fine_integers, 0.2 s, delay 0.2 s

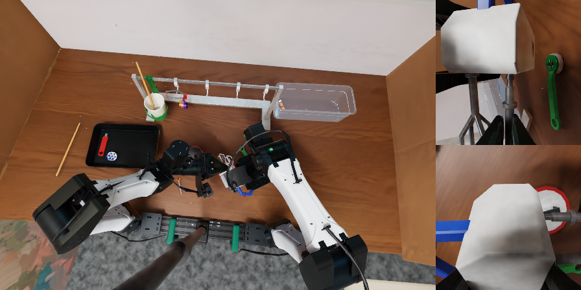R 175 -123 145, -7 24 -97, 85 52 6, 41. L 202 -55 142, 14 -94 -32, -11 30 -95, 5. Camera 17 -44 871, 34 2 -94, 10 -100 1
17465,-12337,14516,-14343,-25732,-2610,4068,20205,-5490,14183,-2706,24981,-18048,523

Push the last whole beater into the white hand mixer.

17484,-12347,14519,-14348,-25741,-2606,0,19855,-5668,14041,-2707,24987,-18024,0
